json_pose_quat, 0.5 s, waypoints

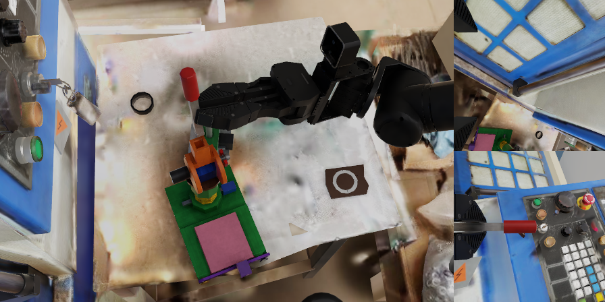R 439 -187 315, 41 88 25, 91 -37 -20, 12. L 265 234 528, 54 -9 -84, -16 -99 0, 108. Camera 169 35 1039, 26 -26 -93, -71 -71 0
{"right": {"position": [0.439, -0.187, 0.315], "rotation": [0.491, -0.546, -0.273, -0.621], "gripper": 0.012}, "left": {"position": [0.265, 0.234, 0.528], "rotation": [0.024, 0.956, -0.077, 0.282], "gripper": 0.108}}

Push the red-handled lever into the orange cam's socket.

{"right": {"position": [0.432, -0.183, 0.317], "rotation": [0.498, -0.538, -0.266, -0.626], "gripper": 0.000}}
